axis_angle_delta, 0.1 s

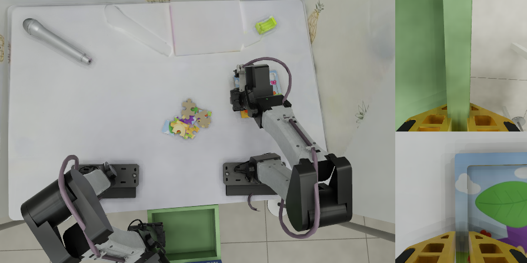R 250 -190 33, 41 7 -91, 14 -99 -2, 9. L -174 97 -40, -1 -2 -100, -5 100 -2, 6. Camera -1 7 859, 16 -7 -98, -2 -100 7

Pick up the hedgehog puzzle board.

right position: 2.5 3.1 3.4; rotation: -0.09 -0.33 0.94 19.1; gripper: 0.0
left position: 0.0 0.0 0.0; gripper: 0.0
